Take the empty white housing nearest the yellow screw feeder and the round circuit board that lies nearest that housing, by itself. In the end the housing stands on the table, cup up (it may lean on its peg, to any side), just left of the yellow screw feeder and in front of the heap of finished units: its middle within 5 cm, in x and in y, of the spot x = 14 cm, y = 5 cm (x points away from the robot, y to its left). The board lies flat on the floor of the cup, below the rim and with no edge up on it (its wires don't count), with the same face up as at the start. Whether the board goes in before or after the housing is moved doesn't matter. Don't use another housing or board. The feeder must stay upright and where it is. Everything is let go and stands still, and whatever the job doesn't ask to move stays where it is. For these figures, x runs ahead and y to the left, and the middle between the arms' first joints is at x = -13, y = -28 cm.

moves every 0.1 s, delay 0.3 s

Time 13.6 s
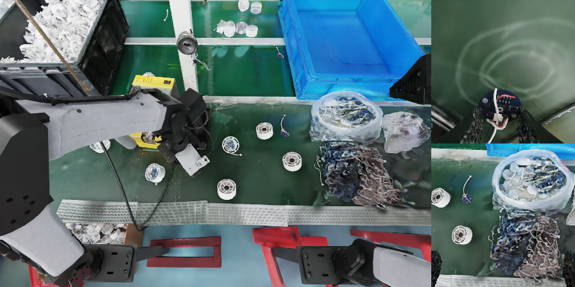C563 R587562309498588548600501501094 L473639311500600501426500432029

L500502498
L500502498
L500502498
L500502498
L500502498
L499502498
L499502498
L500485498
L501469497
L508453492
L518437491
L527438493502493498500
L528448491500485498500
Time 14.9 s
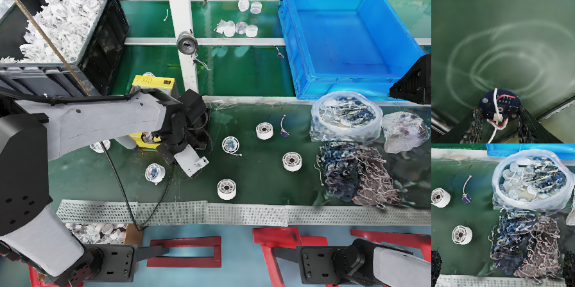C563 R587562309498588548600501501094 L471638308497600497426496433029

L524465487495477500500
L523476484493473502500
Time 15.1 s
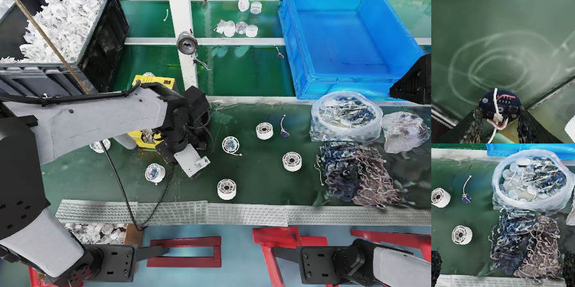C563 R587562309498588548600501501094 L474632307496600496426495433029

L527484483491471502500
L529490481490471503500
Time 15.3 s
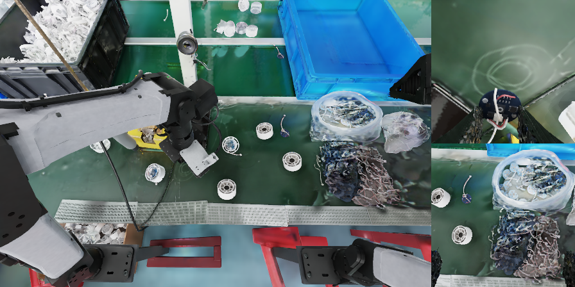C563 R587562309498588548600501501094 L478626305497600496429495429029

L530491481490470502500
L531489481491470502500
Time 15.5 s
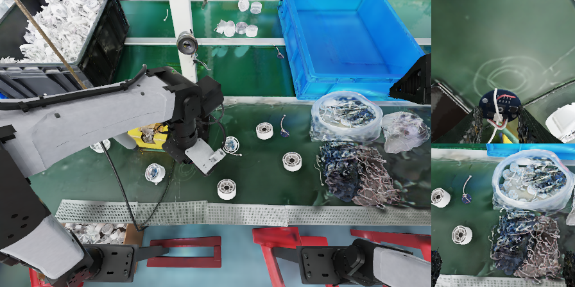C563 R587562309498588548600501501094 L481623303496600493438492422029

L532488481491470502500
L533488481491470502500
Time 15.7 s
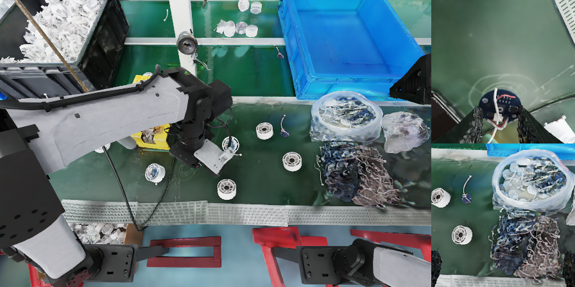C563 R587562309498588548600501501094 L484624300494599487449486415029

L533489481491470502500
L532489481490470502500
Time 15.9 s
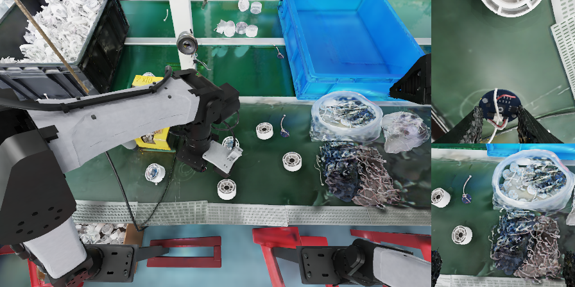C563 R587562309498588548600501501094 L488624297494598482461481410029

L525489487493477500500
L524490488493478500500
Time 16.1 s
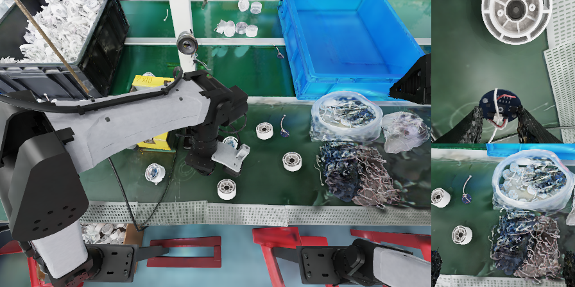C563 R587562309498588548600501501094 L492624294495597477473477407029

L523492489493479500500
L523493491494481500500
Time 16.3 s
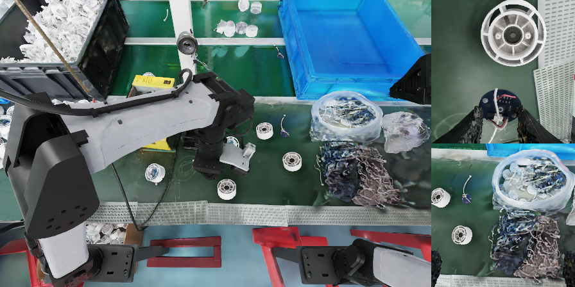C563 R587562309498588548600501501094 L496624291496596473485472405029

L521497494496486499500
L518498497498491498500
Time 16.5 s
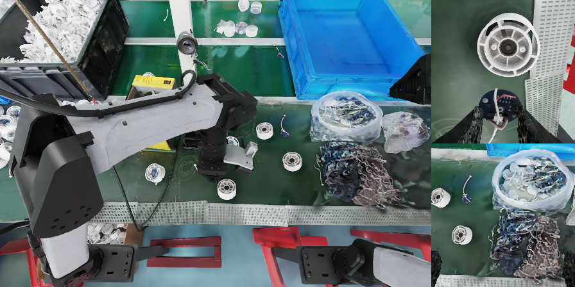C563 R587562309498588548600501501094 L497624289498595469495469405029

L516499499499494497500
L516501500499495496500
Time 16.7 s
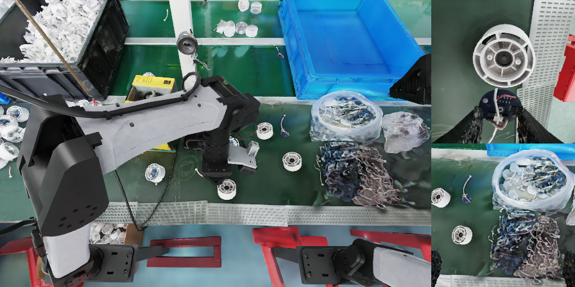C563 R587562309498588548600501501094 L499625288499594466503466406029

L516503501500496496500
L516505501500497496500
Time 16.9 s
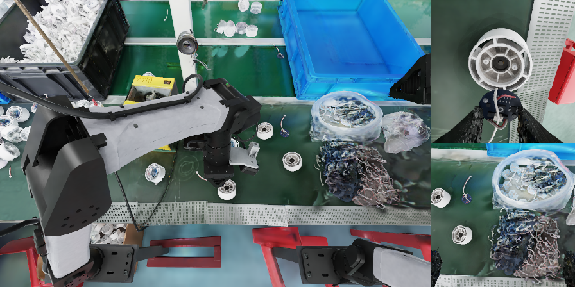C563 R587562309498588548600501501094 L500625287499594465507465407029

L516506501500497496500
L515504501500498496500
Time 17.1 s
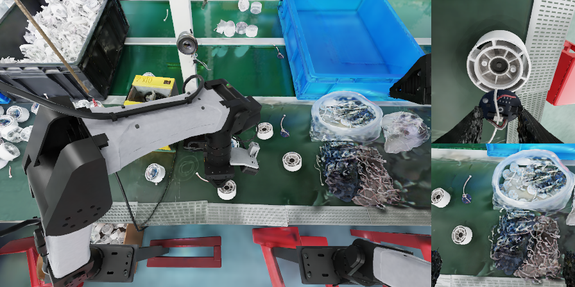C563 R587562309498588548600501501094 L500625286499593464509465407029

L514501502501498496500
L513499502501499496500
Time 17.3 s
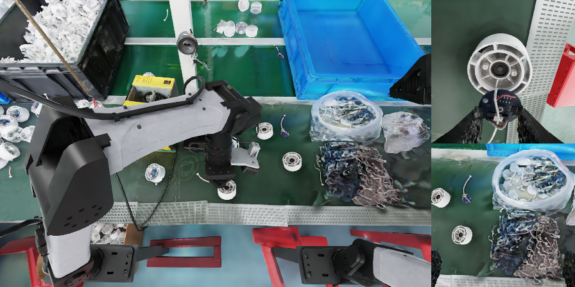C563 R587562309498588548600501501094 L501626286500593464510465407029

L512499502501499496500
L512499502501499496500
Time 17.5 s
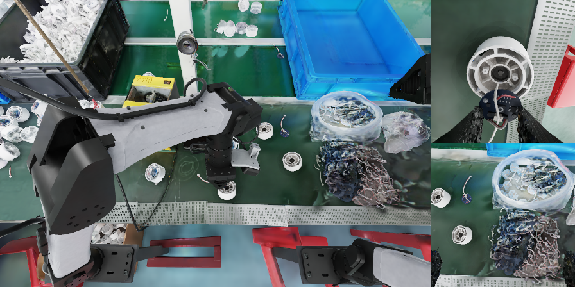C563 R587562309498588548600501501094 L501627286500593464510464407029

L512499502501499496500
L511498502500499496500
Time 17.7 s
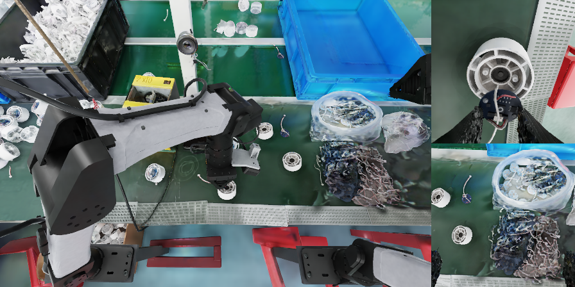C563 R587562309498588548600501501094 L501627286500593464511464407029

L509498502500499497500
L507498503
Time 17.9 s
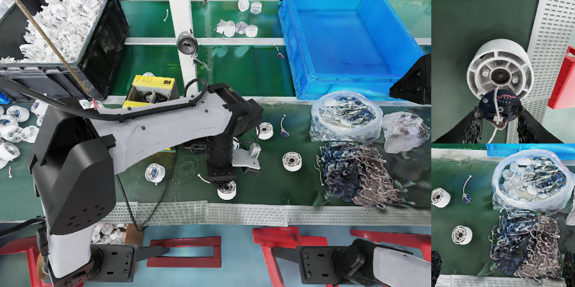C563 R587562309498588548600501501094 L502627286500593464511465407029

L506496504
L504496504
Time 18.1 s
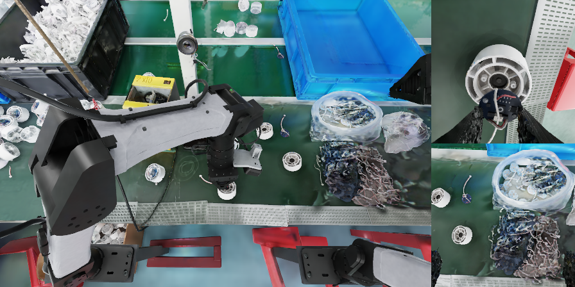C563 R587562309498588548600501501094 L503628286501593464511464407029

L502497502
hold
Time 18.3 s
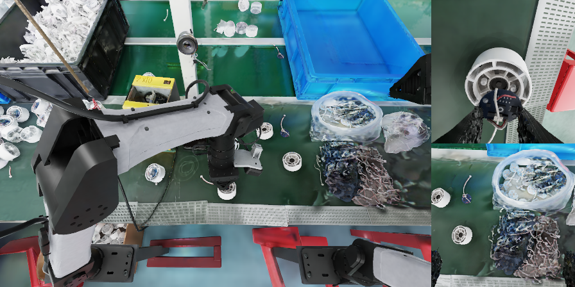C563 R587562309498588548600501501094 L503628286502593464511464407029

hold
hold
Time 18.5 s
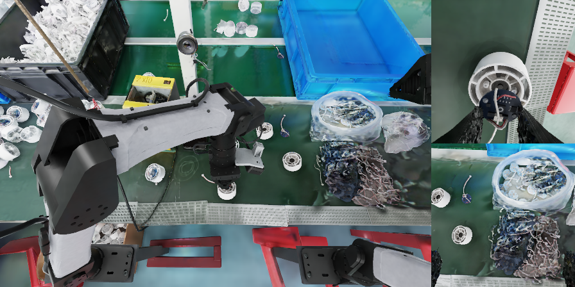C563 R587562309498588548600501501094 L504627286503593464510464407029

L501501499500500499500
L502503496499500498500
L502504496498499498500
L501506495498499498500
L499507494497499499500
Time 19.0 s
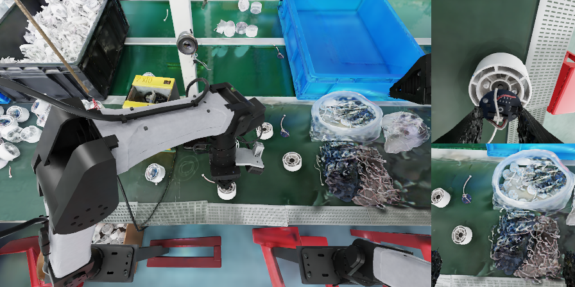C563 R587562309498588548600501501094 L504627286504593464510464407029

L496508494
L495508495
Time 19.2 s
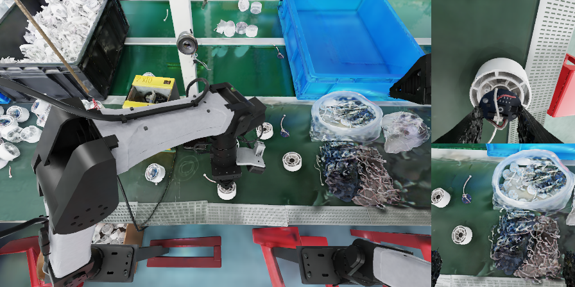C563 R587562309498588548600501501094 L506627286506593464510464407029

L495507495
L494506496
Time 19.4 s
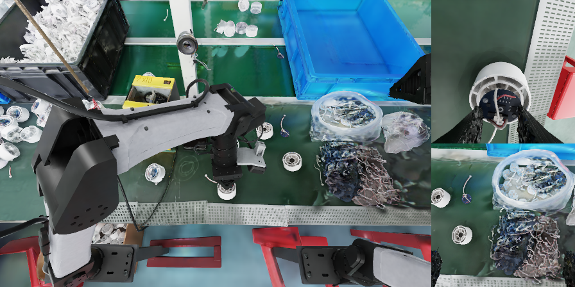C563 R587562309498588548600501501094 L506628286507593464510463407029

L494506496
L494506495
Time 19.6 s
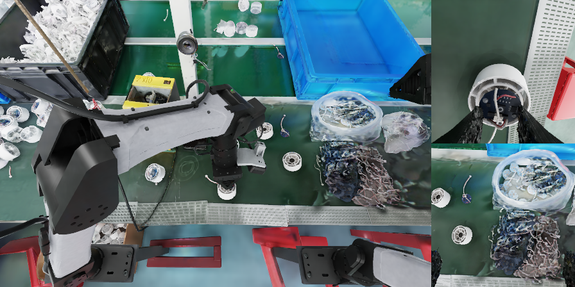C563 R587562309498588548600501501094 L506628286508593464510463408029

L493506495
L494505496
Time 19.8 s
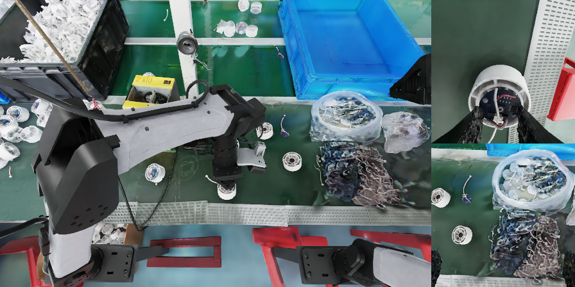C563 R587562309498588548600501501094 L507628286508593464510463408029

L497502499
hold
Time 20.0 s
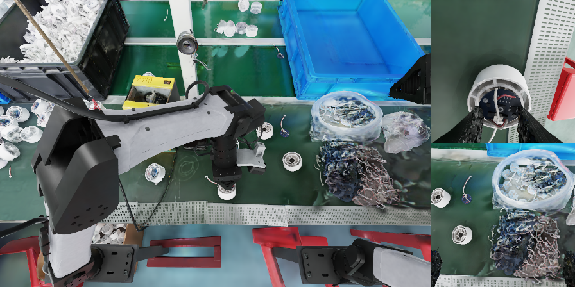C563 R587562309498588548600501501094 L506629286507593463510462408029

hold
hold
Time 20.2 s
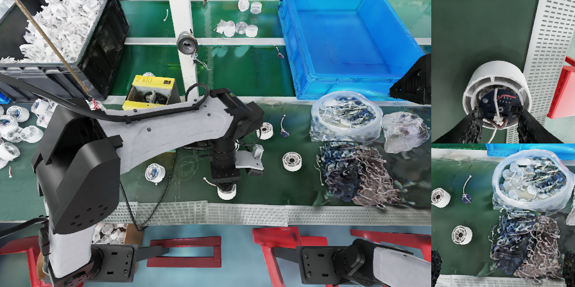C563 R587562309498588548600501501094 L505630285506592462510462408029

L500499500500500499514
L500499500500500499511
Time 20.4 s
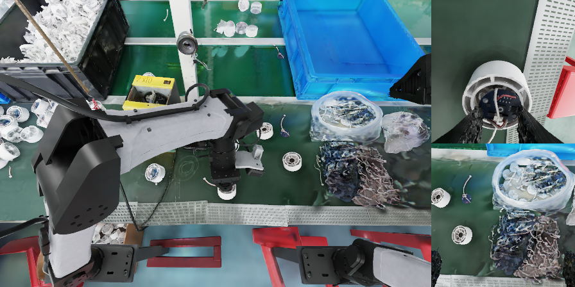C563 R587562309498588548600501501094 L505630285506592462510461408029

L500499500500500499506
hold
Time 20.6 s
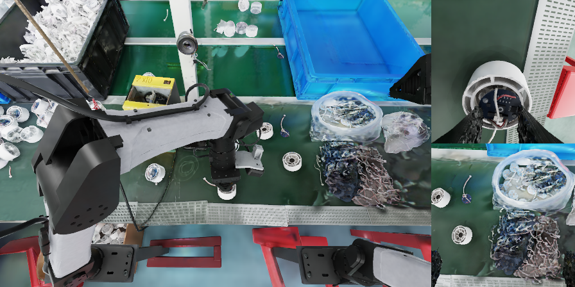C563 R587562309498588548600501501094 L505630285506592462510461408031

L500498500
hold
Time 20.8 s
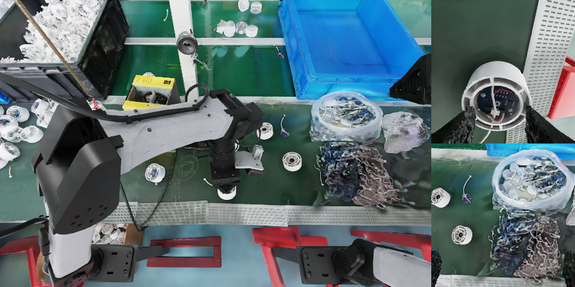C563 R587562309498588548600501501094 L505630285506592462510461408040

L499491501502495496513
L498484502503489491513
L498483503506483487512
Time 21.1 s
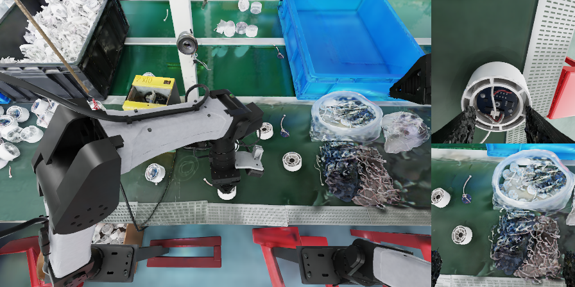C563 R587562309498588548600501501094 L505630285506592462510461408040

L500484507507479484505
L506485510509478482506
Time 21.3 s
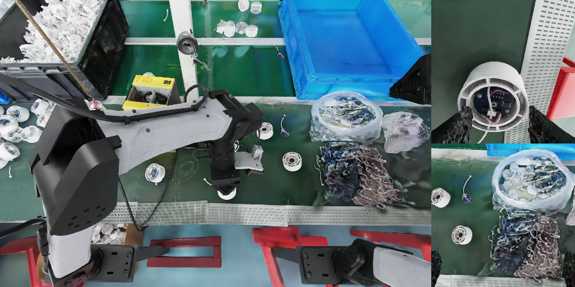C563 R587562309498588548600501501094 L505630284508592461511461409048

L510488511510477481500
L511489512510477480506
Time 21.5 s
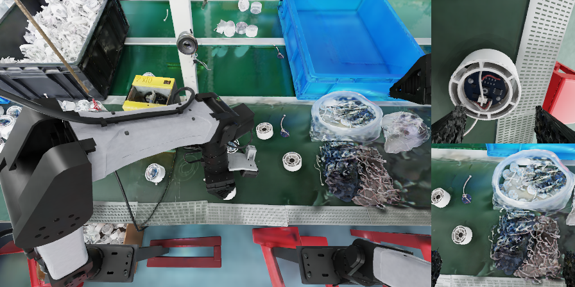C563 R587562309498588548600501501094 L502628282514592463517461409055

L510489513510477480504
L511487516510476479506
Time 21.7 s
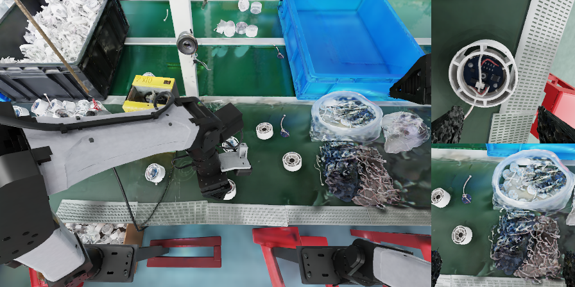C563 R587562309498588548600501501094 L500627281524592468524463410059

L513486517511476478505
L513485517511476478507
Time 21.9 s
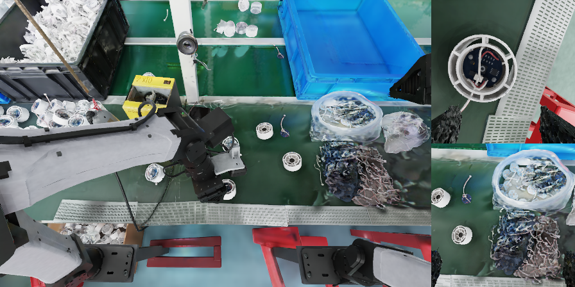C563 R587562309498588548600501501094 L499628280533591473531463412062

L513483518512476478500
L515482519510482482500
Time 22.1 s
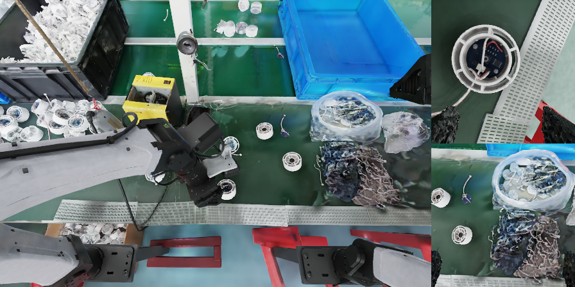C563 R587562309498588548600501501094 L497628279541589480538464415066

L516482521509488487500
L517483522509493491500
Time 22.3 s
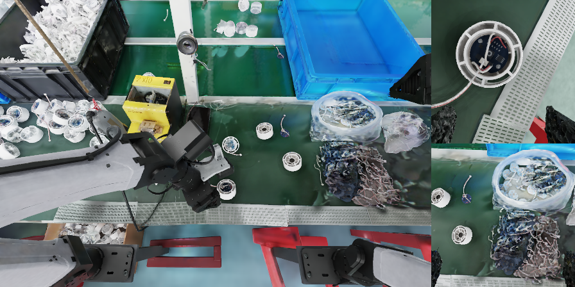C563 R587562309498588548600501501094 L497628279549586487544463419070

L512487518508495494500
L509489516507496495500
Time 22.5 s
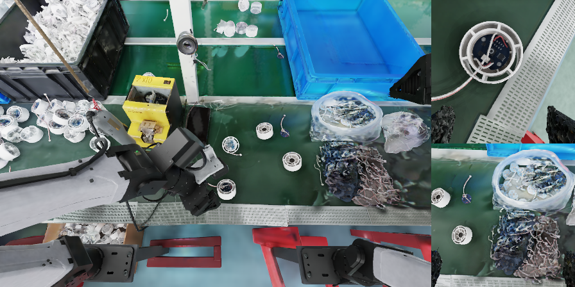C563 R587562309498588548600501501094 L497627279556583493548461422071

L508490515507497496500
L507491512506498497500
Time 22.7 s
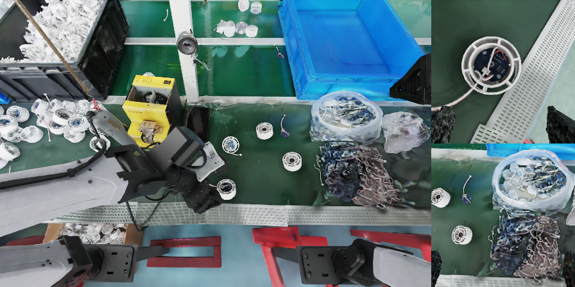C563 R587562309498588548600501501094 L498626280558581495549460422071

L505492509505499497500
L503493506504499498500
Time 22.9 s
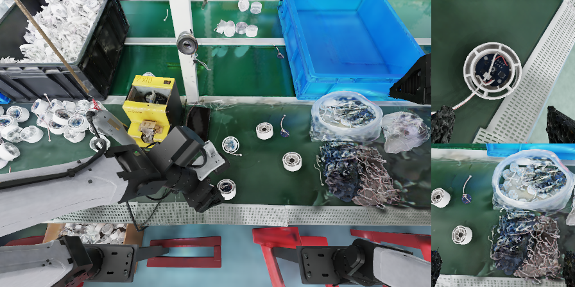C563 R587562309498588548600501501094 L499626281559581497549461423071

L503495504
L501498502
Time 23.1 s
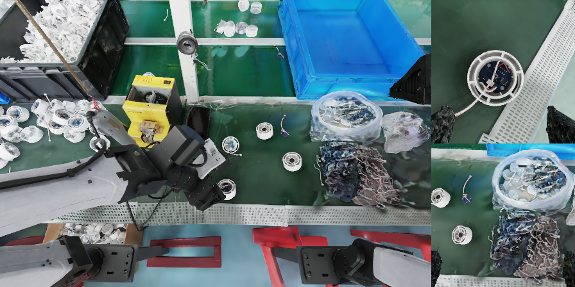C563 R587562309498588548600501501094 L500625282560580499550462422071

hold
hold
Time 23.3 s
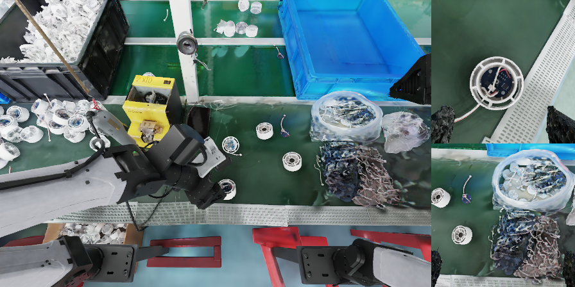C563 R587562309498588548600501501094 L500624283561579502550463422071

hold
L505510500
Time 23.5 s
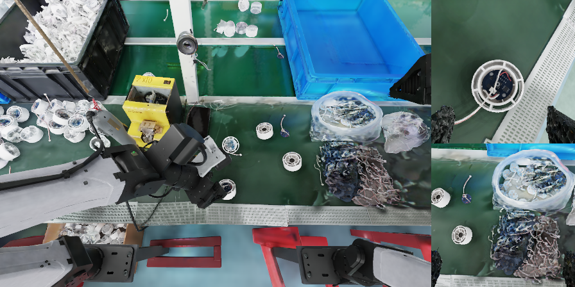C563 R587562309498588548600501501094 L500624284561579502550464421071

L510517500500502500500
L512523500
L508522499
L507520498
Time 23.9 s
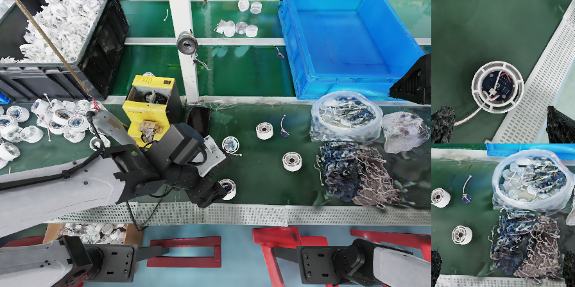C563 R587562309498588548600501501094 L501624284562578503550464421071

L506518498
L506520497
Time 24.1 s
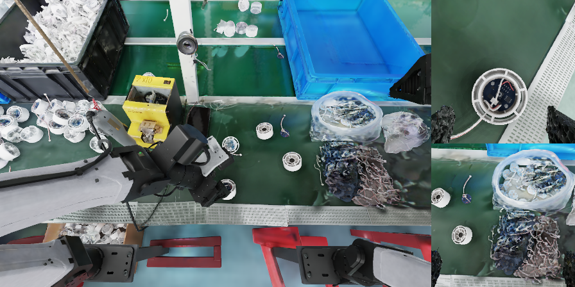C563 R587562309498588548600501501094 L503626285562578503549464421071

L504520496498500503500
L503519496498500503500
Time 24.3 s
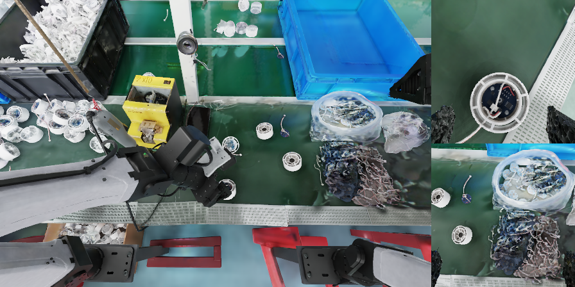C563 R587562309498588548600501501094 L504627285563578503549464420071

L503518496498500503500
L504518497
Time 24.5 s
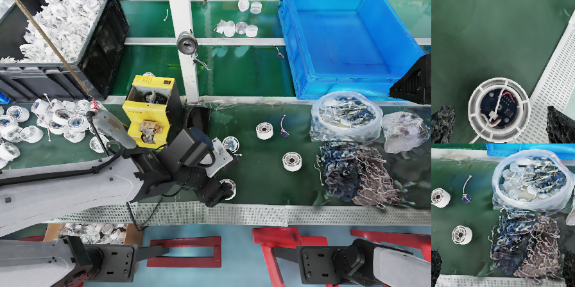C563 R587562309498588548600501501094 L505629285563578503548464420071

L504518497
L503516497
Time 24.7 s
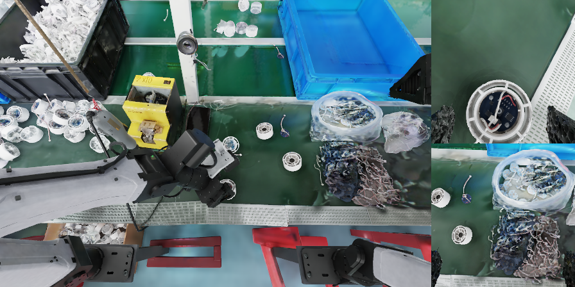C563 R587562309498588548600501501094 L506630285563578503549464420071

L502512498499500502495
L501510498499500501495
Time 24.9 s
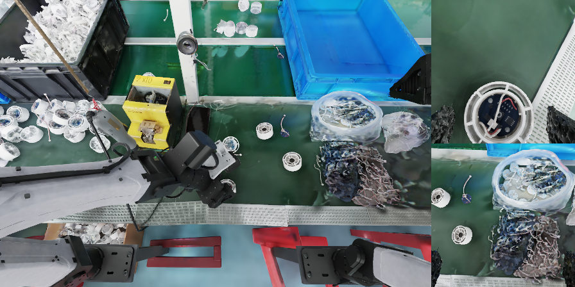C563 R587562309498588548600501501094 L507631285562578503549464420071

L500510498499500502490
L499510497498501502490
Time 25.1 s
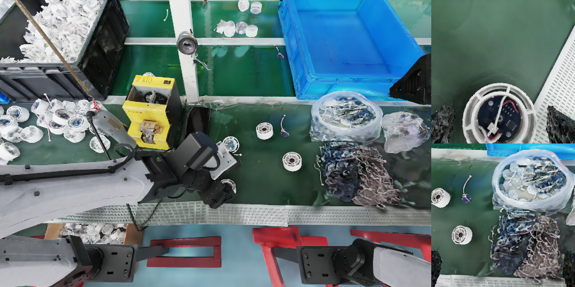C563 R587562309498588548600501501094 L507632285562578503549464420071

L498511496498501502490
L498510496498501502490
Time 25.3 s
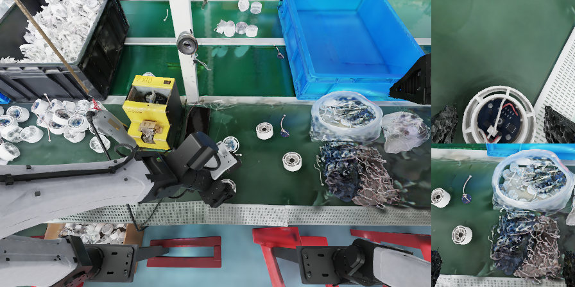C563 R587562309498588548600501501094 L508632285563578504549464420066

L499506497499501501490
L498504498499500501490
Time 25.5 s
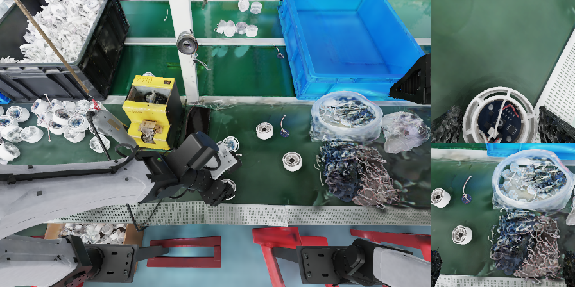C563 R587562309498588548600501501094 L508633285562578503549464420058

L498505498499500501490
L498504498499500501495
